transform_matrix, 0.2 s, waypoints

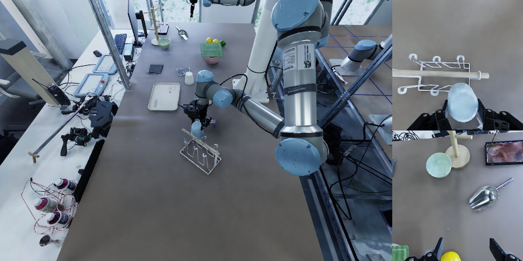R 496 -766 245, 15 7 -99, -3 -100 -7, 88. L 397 507 186, 11 17 -98, 82 -57 -1, 62. Camera 376 1125 1004, 3 -58 -81, -100 -4 -1
right matrix: 0.988 -0.025 0.149 0.496 -0.036 -0.997 0.070 -0.766 0.147 -0.075 -0.986 0.245; gripper: 0.088
left matrix: 0.563 0.819 0.111 0.397 0.802 -0.574 0.168 0.507 0.201 -0.006 -0.980 0.186; gripper: 0.062

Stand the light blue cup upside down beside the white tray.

left matrix: 0.562 0.819 0.116 0.396 0.801 -0.574 0.171 0.500 0.207 -0.004 -0.978 0.257; gripper: 0.021
